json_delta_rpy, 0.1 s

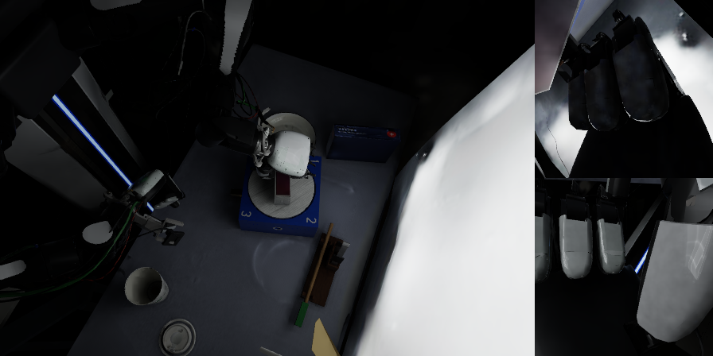R 236 -82 142, 3 -9 -100, 40 -91 9, 35, tips 43 104 72, 47 43 77, 26 77 10, 41 75 -2, 54 74 -18. L 433 118 166, 14 -38 -91, 92 38 -2, 29, tips 39 -98 75, 40 -42 78, 23 -72 14, 36 -75 1, 53 -72 -12. Camera 560 -223 948, -18 37 -91, 90 44 0

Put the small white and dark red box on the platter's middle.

{"right": {"grip": 0.43}, "left": {"position": {"x": 0.0, "y": -0.5, "z": -0.3}, "grip": 0.00}}
